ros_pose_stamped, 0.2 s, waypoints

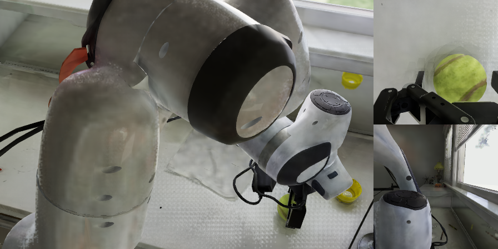R 332 -343 26, -1 1 -100, 99 -15 -1, 87. Camera -192 -139 873, 67 4 -74, 6 -100 0
pose: {position: {x: 0.3317, y: -0.3430, z: 0.0260}, orientation: {x: -0.759, y: -0.651, z: 0.001, w: 0.005}}
gripper: {position: 0.0874}

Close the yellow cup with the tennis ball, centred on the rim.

pose: {position: {x: 0.3318, y: -0.3430, z: 0.0260}, orientation: {x: -0.760, y: -0.650, z: 0.001, w: 0.005}}
gripper: {position: 0.0478}
